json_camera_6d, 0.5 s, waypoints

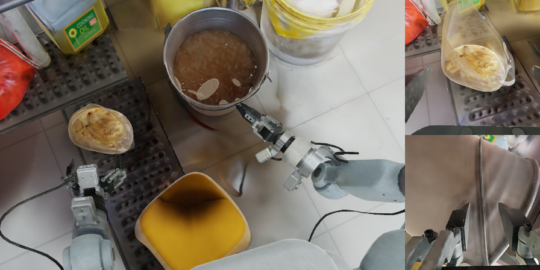R 103 -72 1312, -75 -63 19, -40 20 -90, 33. L -260 52 1220, -12 -66 74, 99 -13 5, 101. Camera 1437, 0 -26 -97
{"right": {"position": [0.103, -0.072, 1.312], "rotation": [-0.526, 0.751, 0.401, -0.398, 0.199, -0.895], "gripper": 0.033}, "left": {"position": [-0.260, 0.052, 1.220], "rotation": [-0.066, -0.743, -0.666, 0.990, -0.130, 0.048], "gripper": 0.101}}

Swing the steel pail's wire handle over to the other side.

{"right": {"position": [0.097, -0.081, 1.314], "rotation": [-0.524, 0.752, 0.400, -0.399, 0.198, -0.895], "gripper": 0.034}, "left": {"position": [-0.260, 0.052, 1.220], "rotation": [-0.066, -0.743, -0.666, 0.990, -0.130, 0.048], "gripper": 0.101}}
